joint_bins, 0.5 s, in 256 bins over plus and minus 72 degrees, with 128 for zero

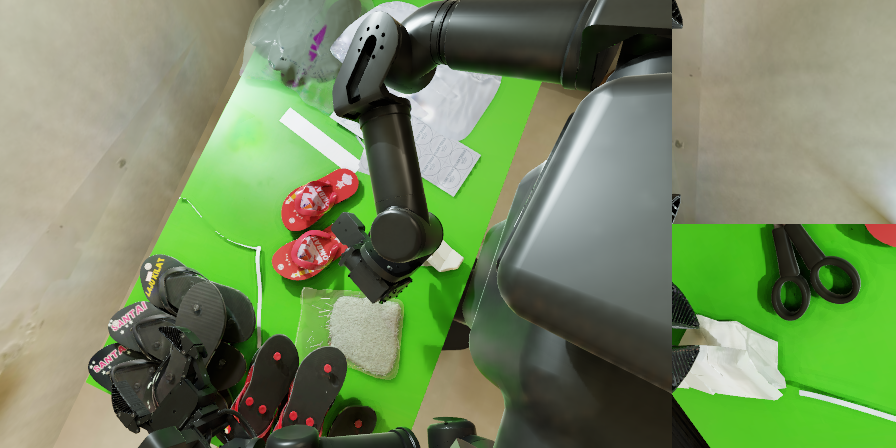R joints -63 -10 113 -123 -171 -54 -90, 67 -16 58, -43 -32 -84, -30 -83 47, 12. L joints 13 8 25 -127 7 35 -36, 486 323 210, 93 -28 -25, -28 -96 2, 105. Camera 220 84 810, 6 -14 -99, -93 -37 0

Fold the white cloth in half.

128 128 128 127 128 128 128 76 128 128 128 128 128 128 128 255
